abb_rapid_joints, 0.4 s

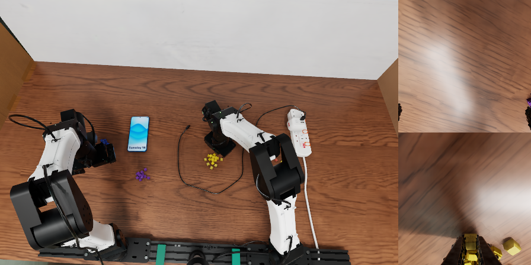R joints 28 125 90 -54 -1 71, 360 -57 15, -1 0 -100, -68 -73 0, 7. L joints 23 93 62 -60 1 0, 250 355 87, -1 -1 -100, 39 -92 0, 94. Camera -13 16 884, 46 0 -89, 5 -100 2
T_ROB_R: MoveAbsJ [28.2,124.8,89.8,-54.4,-0.7,71.1], vmax, fine, tool0;
T_ROB_R: g_MoveTo 6.9;
T_ROB_L: MoveAbsJ [22.8,92.9,61.7,-59.7,1.0,0.2], vmax, fine, tool0;
T_ROB_L: g_MoveTo 94.5;

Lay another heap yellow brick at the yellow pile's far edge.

T_ROB_R: MoveAbsJ [28.2,125.1,89.5,-54.4,-0.3,71.1], vmax, fine, tool0;
T_ROB_R: g_MoveTo 1.7;
T_ROB_L: g_MoveTo 94.7;
